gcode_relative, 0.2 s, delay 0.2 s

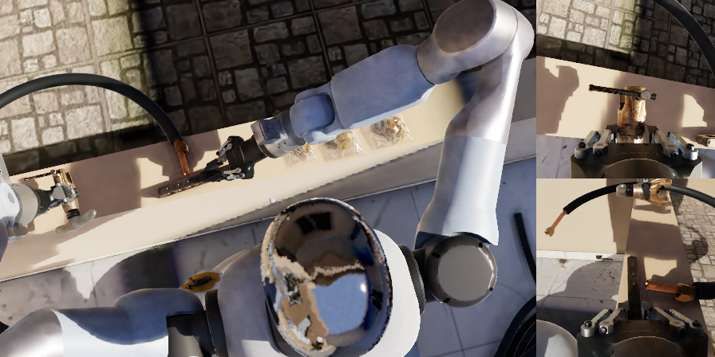R 301 131 28, -8 79 -61, 99 10 0, 17. L 310 398 84, 18 -22 -96, 12 -96 24, 36. Camera -1 67 1396, 19 -5 -98, -23 -97 0

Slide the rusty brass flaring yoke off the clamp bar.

T1 G91 G1 X0.0 Y0.0 Z0.0 A0.0 B0.0 C0.0 S0.0
T2 G91 G1 X0.0 Y0.0 Z0.0 A0.0 B0.0 C0.0 S0.0
